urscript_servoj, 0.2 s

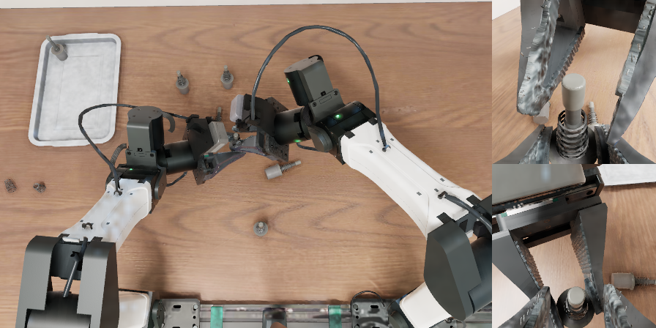R joints 30 101 73 -24 -44 -40, 320 68 177, 4 82 -57, 100 -6 -1, 36. L joints -6 87 37 12 60 33, 317 77 144, 31 -89 -33, -94 -33 2, 26. Camera 28 39 888, 32 2 -95, 0 -100 -2
servoj([0.5305, 1.7707, 1.2778, -0.4154, -0.7670, -0.7045]) # right
rq_move(159) # right
servoj([-0.0963, 1.5245, 0.6399, 0.2049, 1.0446, 0.5841]) # left
rq_move(187) # left

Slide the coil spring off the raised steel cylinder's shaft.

servoj([0.5308, 1.7707, 1.2778, -0.4152, -0.7662, -0.7045]) # right
rq_move(163) # right
rq_move(255) # left
